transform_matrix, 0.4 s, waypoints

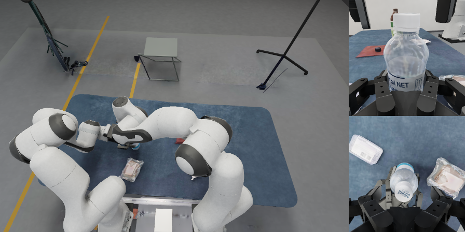R 399 199 172, -1 1 -100, -99 -17 0, 85. L 404 194 86, -16 -96 -24, -99 17 -2, 51. Camera -115 -35 1162, 56 -2 -83, 1 -100 3
right matrix: 0.170 -0.985 -0.007 0.399 -0.985 -0.170 0.012 0.199 -0.013 0.004 -1.000 0.172; gripper: 0.085
left matrix: -0.063 -0.986 -0.156 0.404 -0.235 0.166 -0.958 0.194 0.970 -0.024 -0.242 0.086; gripper: 0.051

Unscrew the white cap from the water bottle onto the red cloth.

right matrix: 0.163 -0.987 -0.002 0.405 -0.987 -0.163 0.002 0.201 -0.002 0.002 -1.000 0.170
left matrix: -0.042 -0.982 -0.182 0.404 -0.247 0.186 -0.951 0.197 0.968 0.005 -0.251 0.070; gripper: 0.030
